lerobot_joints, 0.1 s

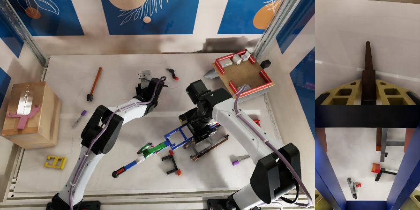R joints 24 95 78 -69 -13 86, 267 -140 129, -3 24 -97, -87 -48 -9, 64. L joints -35 147 104 4 -39 -26, 568 39 12, 85 18 -49, 21 -98 0, 13. Camera -37 -10 905, 48 -1 -88, -2 -100 0
{"right_j1.pos": 24.5, "right_j2.pos": 95.3, "right_j3.pos": 78.2, "right_j4.pos": -68.8, "right_j5.pos": -12.8, "right_j6.pos": 86.1, "right_grip.pos": 69, "left_j1.pos": -34.7, "left_j2.pos": 146.9, "left_j3.pos": 104.1, "left_j4.pos": 3.8, "left_j5.pos": -38.9, "left_j6.pos": -26.5, "left_grip.pos": 14}

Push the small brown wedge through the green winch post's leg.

{"right_j1.pos": 24.5, "right_j2.pos": 95.3, "right_j3.pos": 78.2, "right_j4.pos": -68.8, "right_j5.pos": -12.8, "right_j6.pos": 86.1, "right_grip.pos": 25, "left_j1.pos": -34.6, "left_j2.pos": 143.9, "left_j3.pos": 104.8, "left_j4.pos": 0.5, "left_j5.pos": -37.8, "left_j6.pos": -26.3, "left_grip.pos": 0}
